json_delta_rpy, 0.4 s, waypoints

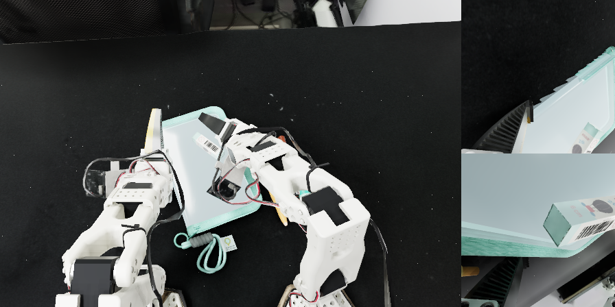R 279 4 19, 61 24 -76, 28 83 48, 68. L 215 109 21, 56 -4 -83, 83 1 56, 114. Camera -17 13 532, 45 -2 -89, -1 -100 1

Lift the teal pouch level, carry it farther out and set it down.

{"right": {"position": {"x": -2.2, "y": 12.9, "z": 15.0}, "rotation": {"roll": -0.9, "pitch": 2.3, "yaw": 0.1}}, "left": {"position": {"x": 6.1, "y": -4.2, "z": 14.7}, "rotation": {"roll": 0.0, "pitch": 3.5, "yaw": -0.6}}}
